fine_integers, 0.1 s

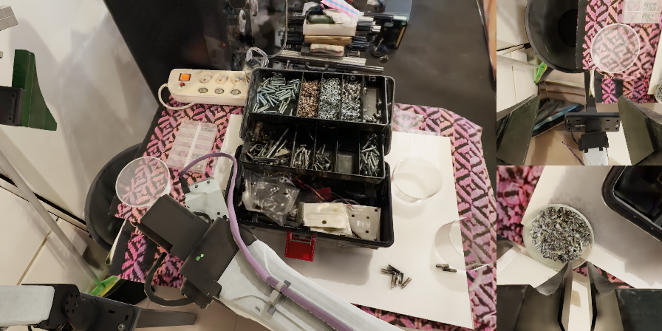R 156 41 92, 31 25 -92, 53 -85 -6, 16. L 273 357 307, 46 0 -89, 0 -100 -1, 87. Camera 80 -86 646, 43 19 -88, 21 -97 -11
15605,4050,9156,-28149,-7925,-5583,1587,27276,35697,30695,-30485,85,-7391,8700

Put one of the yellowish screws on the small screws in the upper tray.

15868,5207,8626,-28238,-7707,-5743,1503,27274,35696,30697,-30486,86,-7392,8700
